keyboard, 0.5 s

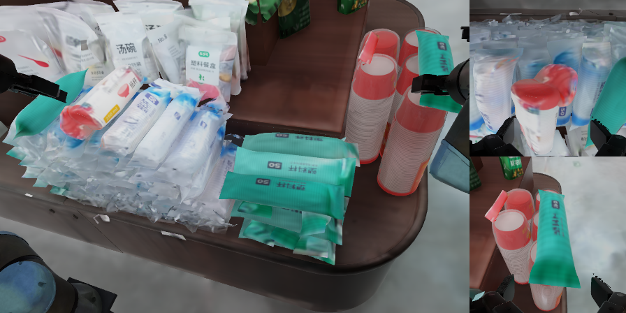R 340 475 498, 19 71 67, 96 0 -27, 88. L -506 428 591, 15 87 47, -95 -2 33, 88. Camera 965, -13 77 63, 99 17 0

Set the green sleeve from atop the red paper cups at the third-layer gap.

R> d3 f12 w13
